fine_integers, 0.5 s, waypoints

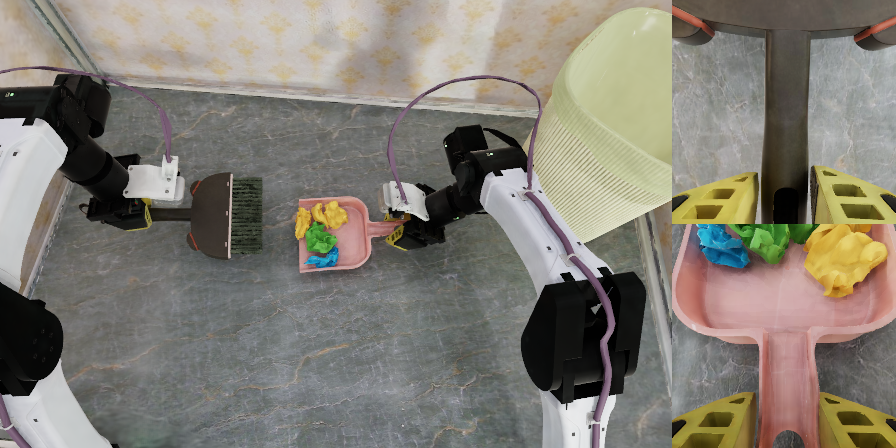R 436 -70 45, -14 68 -72, 99 14 -6, 25. L 399 336 115, -4 -14 -99, -98 -17 7, 23. Camera 142 -1 757, 39 4 -92, 9 -100 0
43595,-6963,4529,-16328,-18369,-5961,2451,39867,33555,11534,23076,-19248,895,2308

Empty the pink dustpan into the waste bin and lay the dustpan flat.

43596,-7182,6763,-15264,-17512,-7084,0,39231,32808,13028,22074,-19068,1834,0
